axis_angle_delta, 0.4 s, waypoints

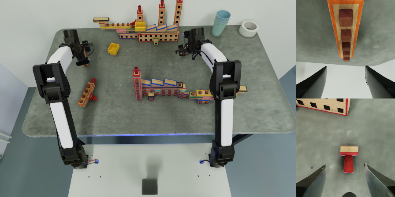R 613 -222 59, 63 16 -76, 23 -97 -1, 51. L 617 399 82, 68 24 -69, -33 94 0, 53. Camera -125 -9 823, 48 1 -88, -1 -100 -1

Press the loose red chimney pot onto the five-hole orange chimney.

right position: 0.4 -0.4 0.0; rotation: -0.38 -0.61 -0.69 1.4; gripper: 5.2
left position: 1.3 0.4 -1.7; rotation: -0.37 0.84 0.41 1.4; gripper: 5.4
